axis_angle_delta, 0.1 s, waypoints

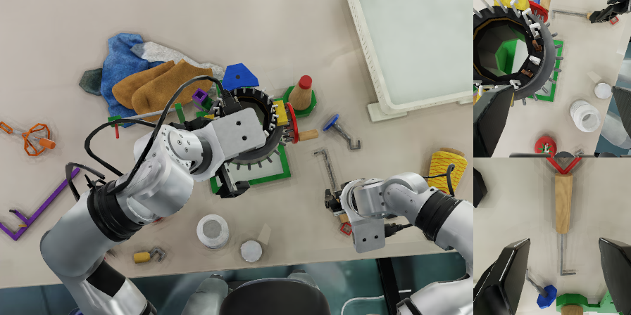R 241 -164 56, 17 3 -98, -19 98 -1, 54. L 272 37 253, 17 -47 -87, -94 -33 -1, 80. Camera 90 39 927, 26 -1 -96, -4 -100 0

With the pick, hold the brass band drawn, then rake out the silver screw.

right position: -0.1 0.0 0.0; rotation: 0.22 0.84 -0.49 0.2; gripper: 5.6
left position: 2.0 -1.1 0.5; rotation: 0.76 0.39 0.52 1.9; gripper: 8.1
